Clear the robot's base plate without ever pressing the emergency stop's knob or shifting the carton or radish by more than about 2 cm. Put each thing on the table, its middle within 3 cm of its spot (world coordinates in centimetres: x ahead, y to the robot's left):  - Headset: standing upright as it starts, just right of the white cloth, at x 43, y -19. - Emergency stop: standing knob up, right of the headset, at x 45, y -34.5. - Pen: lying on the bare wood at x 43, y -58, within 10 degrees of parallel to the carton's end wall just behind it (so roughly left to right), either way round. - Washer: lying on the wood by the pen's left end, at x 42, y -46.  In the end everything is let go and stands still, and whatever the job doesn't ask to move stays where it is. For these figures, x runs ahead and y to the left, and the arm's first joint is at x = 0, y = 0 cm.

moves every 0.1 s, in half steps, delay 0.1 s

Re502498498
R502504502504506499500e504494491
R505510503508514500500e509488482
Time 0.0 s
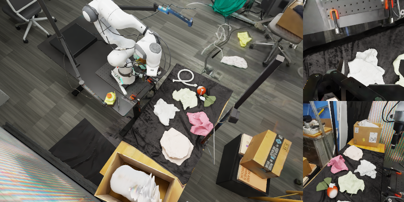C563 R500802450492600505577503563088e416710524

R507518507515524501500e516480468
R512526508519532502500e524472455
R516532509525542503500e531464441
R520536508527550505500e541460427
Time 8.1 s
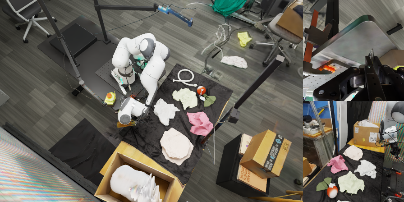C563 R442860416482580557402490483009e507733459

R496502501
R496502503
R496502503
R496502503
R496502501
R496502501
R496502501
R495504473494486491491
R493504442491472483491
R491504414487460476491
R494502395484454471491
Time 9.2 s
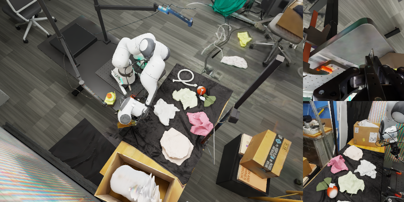C563 R441860412480582553404493474009e506733458

R497502389484452469491
R499504390484450469491
R502506396484448471491
R503506400484446472491
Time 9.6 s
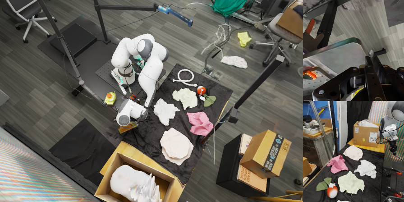C563 R439860397479589542412502452009e503732455

R504508404485446474491
R504508407485444476491
R505508411486444478491
R506508413486444480491
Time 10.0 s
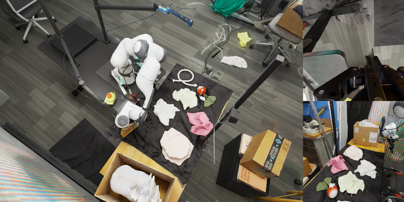C563 R438861386479593531426505433009e499730452

R506510417486442482491
R505510422486442482491
R506510426487442484491
R505510430485442487491
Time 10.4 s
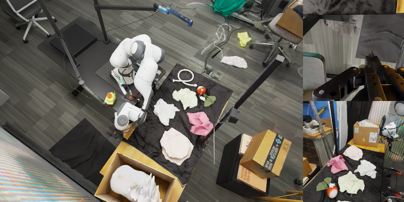C563 R437862374478596518450504414009e495728449

R505510434485442487491
R508512437486442489491
R509514443486442491491
R508514446486442492491
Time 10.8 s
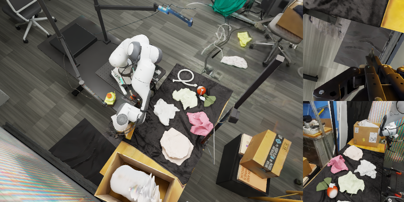C563 R437863364478597505476499403009e491727446

R508514449485442495491
R507514454485442495491
R506516458485442497491
R505516462485442499491
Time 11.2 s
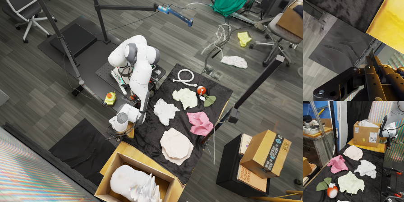C563 R437864357478597493501493400009e487726444

R503514465486444503491
R504514467487444505491
R504514469487444507491
R502516469485444509491
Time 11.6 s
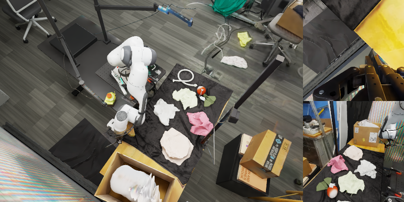C563 R437866349480596478531486406009e480726439

R500516469486444511491
R499516472486446513491
R497516472489446514491
R498516470489446516491
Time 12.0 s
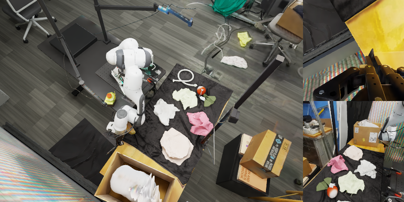C563 R437867343481592467553481418009e472726435

R498516468488446521491
R497518466488448523491
R498524468489450525491
R496534470489450527491
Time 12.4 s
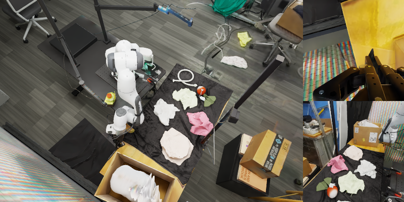C563 R437865336482587454574481436009e462728431

R497546472491456526491
R494554471492460524491
R491564465496472519491
R490568461496480513491
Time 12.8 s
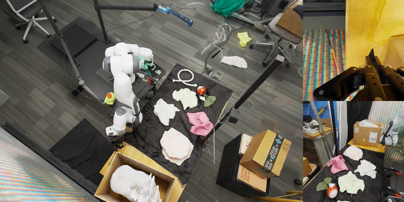C563 R437867331483582445589488455008e457732427

R492562469500488508491
R493560473499492506491
R493558477501494504491
R494556479501494504491
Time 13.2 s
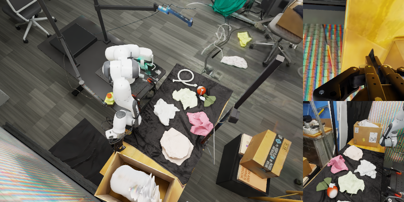C563 R436871326483580443591490459008e456737423

R493554483
R494550489
R495550495
R498550500
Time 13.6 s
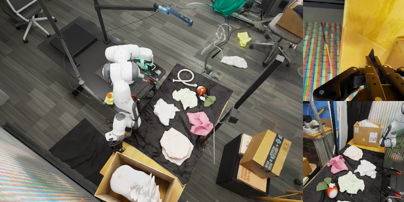C563 R435873324483580442591490460008e456740421

R498552502
R499554504
R497550507
R497544507
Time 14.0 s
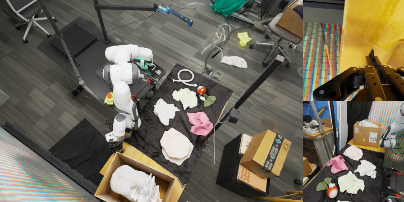C563 R435876323483580443591491460008e456742420

R497540507
R499536506
R499534506
R499530506
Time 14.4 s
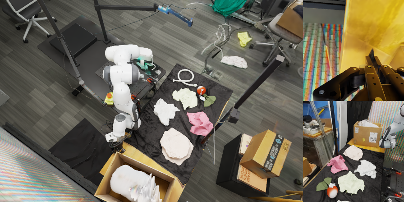C563 R435877323483580443591491460008e456744420

R498522502
R498512500
hold
R502496498
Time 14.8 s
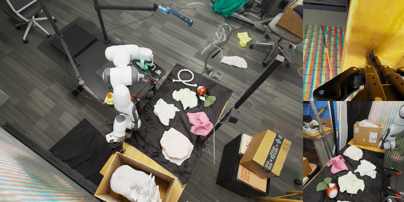C563 R435881324483580443592491461008e455746418

R502496500
R500496502
R501498504
R501498504
R501498504
R501498504
R501498504
R501498504
R501498504502502500528
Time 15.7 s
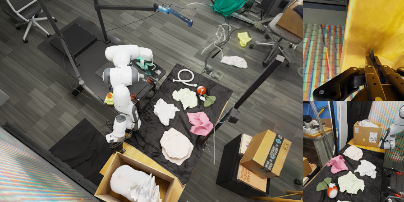C563 R435881323483580443592491461008e455747418

R501498504502502500528
R501498504502502500526
R501496504502502500517
R503478516502502500509
